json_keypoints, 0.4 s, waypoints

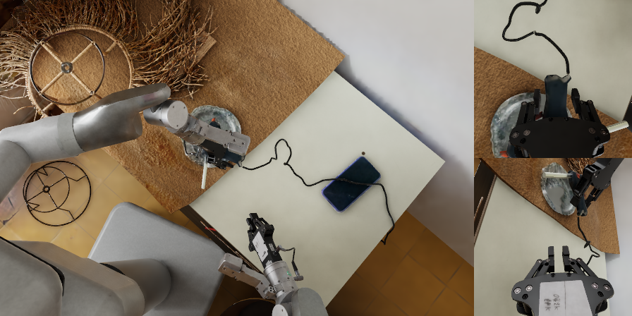R 311 -241 109, 58 66 -47, 69 -9 72, 12. L 438 -119 98, 8 -57 -82, -99 -12 -1, 46. Camera 233 -234 1204, 18 9 -98, 44 -90 0
{"right": {"points": [240.9, -320.0, 165.5, 299.9, -239.2, 97.3, 321.9, -242.1, 120.3]}, "left": {"points": [428.4, -50.6, 195.9, 405.0, -122.6, 97.1, 470.5, -114.8, 97.9]}}

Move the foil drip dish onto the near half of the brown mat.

{"right": {"points": [241.2, -320.6, 165.7, 299.9, -240.2, 96.8, 322.5, -243.1, 120.5]}, "left": {"points": [399.7, -54.8, 169.3, 394.0, -124.7, 71.3, 414.7, -123.2, 71.2]}}
